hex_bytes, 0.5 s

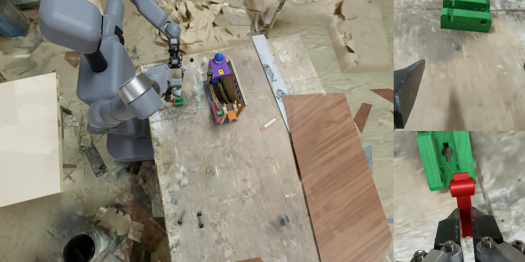R -169 1028 484, -2 100 2, 1 2 -100, 11. L -133 1026 622, 4 52 -85, -99 -9 -11, 82. Camera 1088, 1 96 26, 100 -1 0

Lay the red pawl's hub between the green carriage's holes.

8227A38807AD83071FFFF8008008008008008000EC
